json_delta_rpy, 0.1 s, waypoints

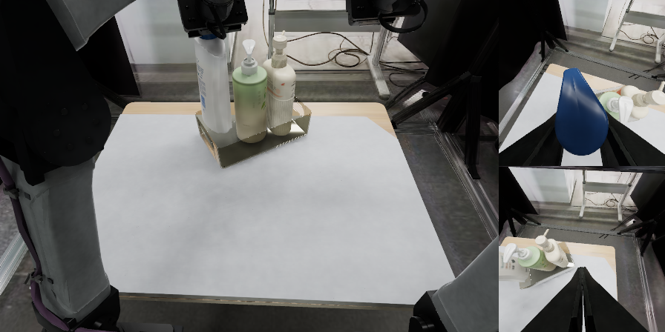R 463 -162 323, 75 11 -66, 14 -99 0, 0. L 469 104 301, 66 26 -71, 34 -94 -3, 36. Camera -77 -2 543, 66 5 -75, 4 -100 -3

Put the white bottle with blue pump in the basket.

{"right": {"position": {"x": -0.2, "y": 0.1, "z": 0.7}, "rotation": {"roll": -0.5, "pitch": 0.2, "yaw": 0.1}}, "left": {"position": {"x": 9.7, "y": -15.7, "z": -57.2}, "rotation": {"roll": -0.9, "pitch": -1.3, "yaw": -0.8}, "grip": 0.00}}
